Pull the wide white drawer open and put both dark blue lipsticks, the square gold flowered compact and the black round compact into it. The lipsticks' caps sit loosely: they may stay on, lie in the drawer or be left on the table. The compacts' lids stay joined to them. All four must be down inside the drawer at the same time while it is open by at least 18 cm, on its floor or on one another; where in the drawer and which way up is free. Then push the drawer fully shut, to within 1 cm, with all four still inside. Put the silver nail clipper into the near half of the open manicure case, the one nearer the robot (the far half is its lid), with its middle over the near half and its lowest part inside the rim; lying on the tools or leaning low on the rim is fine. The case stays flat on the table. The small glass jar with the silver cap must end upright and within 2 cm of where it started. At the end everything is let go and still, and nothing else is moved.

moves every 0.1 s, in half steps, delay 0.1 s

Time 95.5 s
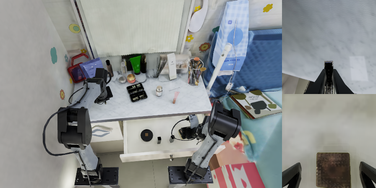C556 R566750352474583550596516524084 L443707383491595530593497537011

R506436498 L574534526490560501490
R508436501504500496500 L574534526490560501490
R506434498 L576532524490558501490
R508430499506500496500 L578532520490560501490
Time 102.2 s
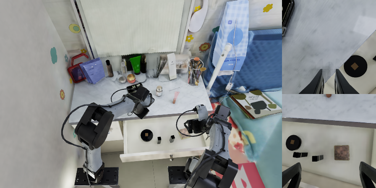C556 R565709344474583550596516523084 L499724369519594528574505433019

L495486460516474499492
L497488456520472496492
L499492432522470496500
L497486458518474497500
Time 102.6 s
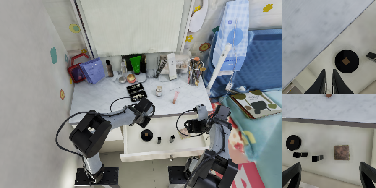C556 R565709344474583550596516523084 L500726356517592534579508440011

L495486462520474496500
L499488458524472494500
L501494436524472494500
L495488462520474494500
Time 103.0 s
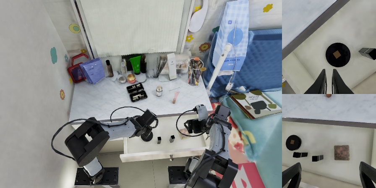C556 R565709344474583550596516523084 L502728346516590540583510445011

L493486466521472492495
L495486460525472490495
L499492440529472490500
L493488466525474492500
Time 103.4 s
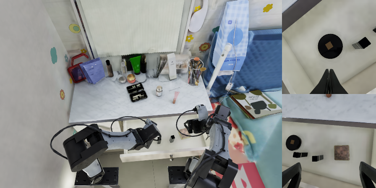C556 R565709344474583550596516523084 L503730333514587547587512451002

L492486471527470488496
L493488462531470484500
L496494444533470479500
L494488470527472482500
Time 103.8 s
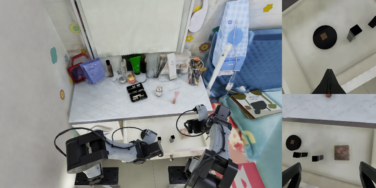C556 R565709344474583550596516523084 L503732323514582555590513458000

L492496475527468480500
L493506464529466480500
L492514450529468480500
L499520458530462474500
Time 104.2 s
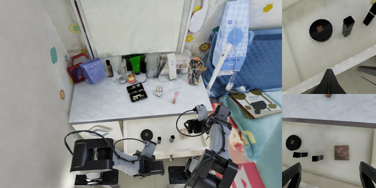C556 R565709344474583550596516523084 L503735313513576563593512466000

L513524465530458468500
L522524470527460464500
L521536490523466466500
L519548509520474468500
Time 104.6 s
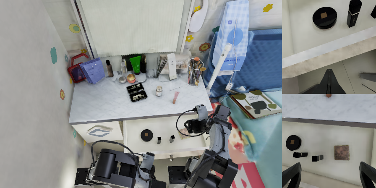C556 R565709344474583550596516523084 L502743305507569572598510481000

L514558521518482477500
L508530548519490484500
L506502576519494490500
L495482593522496496500
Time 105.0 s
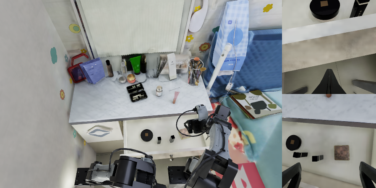C556 R565709344474583550596516523084 L504754307509567574600497491000

L482480600525500508500
L478478602525504514500
L472476608527502518500
L468476611530500522500
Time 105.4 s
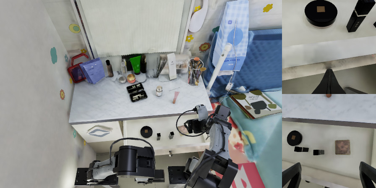C556 R565709344474583550596516523084 L505754319513565575599489492000

L466478609530500524500
L466482603528500524500
L464482603526498524500
L464484601524498524500
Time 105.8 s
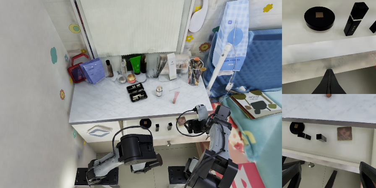C556 R565709344474583550596516523084 L505753334515559580599489490000

L465486597520496523500
L465488597520496521500
L470490601517494519500
L474492598517494517500
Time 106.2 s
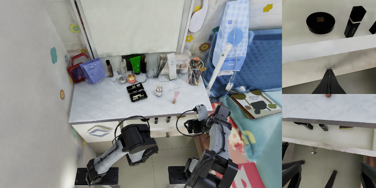C556 R565709344474583550596516523084 L503753347514554583599492488000

L477490588513494515500
L478492576511494513500
L483490564509494509500
L485490559507494508500
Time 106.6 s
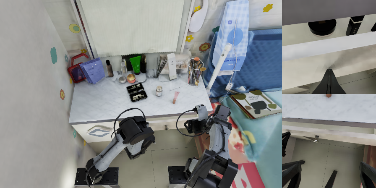C556 R565709344474583550596516523084 L501753359513551585599496487000

L485490545506492506500
L487490543506492504500
L487490541506492504500
L487490539506492502500
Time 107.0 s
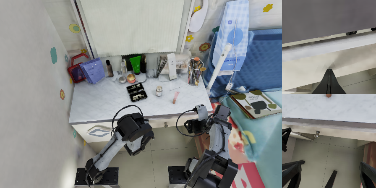C556 R565709344474583550596516523084 L500753363513551585599498487000

L487492539506490502500
L487492539506490502500
L487492539506490502500
L487490539506490502500
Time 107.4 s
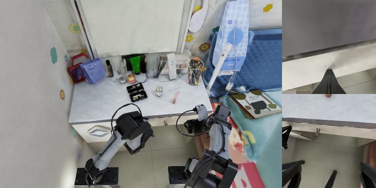C556 R565709344474583550596516523084 L500753365513551585599498487000

L487492539506490502500
L487490537506490502500
L487488537508490501500
L485486537508488501500
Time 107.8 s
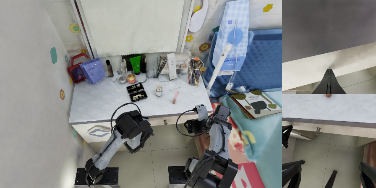C556 R565709344474583550596516523084 L500754367514552584599498485000

L485484537510486501500
L485482537510486499500
L485482537510486499500
L485482537510486499500
L485482537510486499500
L485482537510486499500
L483480517510484499500
L484478497510484499500
L488472479512484499500
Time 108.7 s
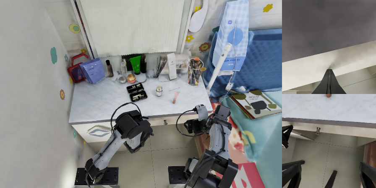C556 R565709344474583550596516523084 L501754367514553584599499484000

L491468467512484497500
L500466476512488495500
L499464482513488493500
L499462484513488493500
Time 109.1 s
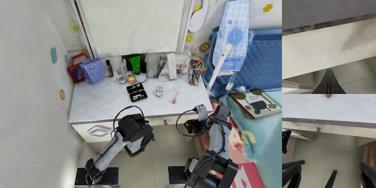C556 R565709344474583550596516523084 L500754360512553584599501486000

L501464482512490493500
L501464492512488493500
L501456488510488493540
L502448478510490493540
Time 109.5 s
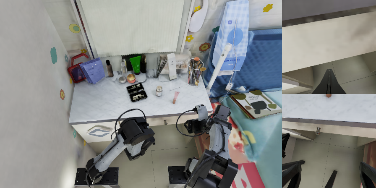C556 R565709344474583550596516523084 L500754356512552585599500486000

L503450486511490491527
L502460498511488491506
L494472506510488495500
L495472508508490495500
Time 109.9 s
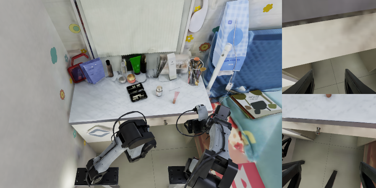C556 R565709344474583550596516523084 L501751352512551585599499487045

L497472510508490495500
L497472510510492497500
L499472510510492495500
L499472510510492497500
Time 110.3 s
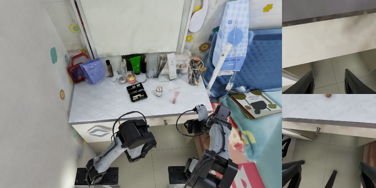C556 R565709344474583550596516523084 L501751352511551585599499487045

L497474510510492497500
L499474510510492497500
L499474510508492497500
L499474510508492495500
L499474510510492495500
L499472510510492495500
L499472510510492495500
L499474510508492497500
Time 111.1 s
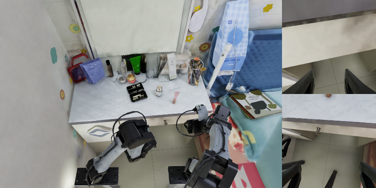C556 R565709344474583550596516523084 L501750352511551585599499488045

L499474510508492497500
L499474510510492495500
L501472510510492495500
L499472510510492495500
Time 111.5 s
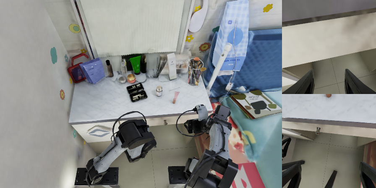C556 R565709344474583550596516523084 L500751352511551585599499488045

L499472510510492495500
L499474510510492495500
L499474510510492495500
L499474510508492497500
L499474508508492497500
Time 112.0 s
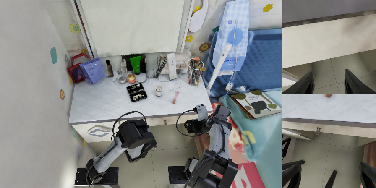C556 R565709344474583550596516523084 L501750352511551585599499488045

L499474510510492497500
L501472510510492495500
L501472510510492495500
L501472510510492495500
L501472510510492495500
L501472510510492495500
L501472510510492495500
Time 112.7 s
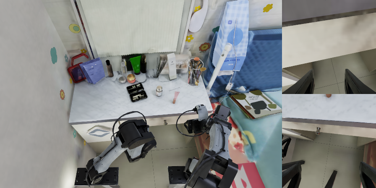C556 R565709344474583550596516523084 L500750352511551585599500488045

L501476508508494495500
L500484506506496498500
L500492504
L500496502
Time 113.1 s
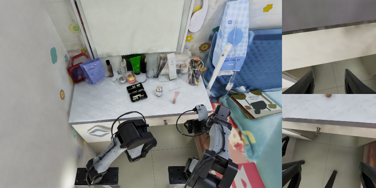C556 R565709344474583550596516523084 L500748353509548587600499490045

L502496502
L502496502
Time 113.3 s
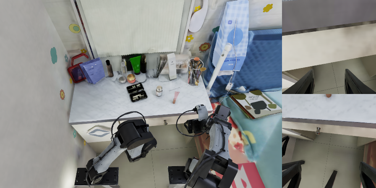C556 R565709344474583550596516523084 L500748353509548587600499491045

done
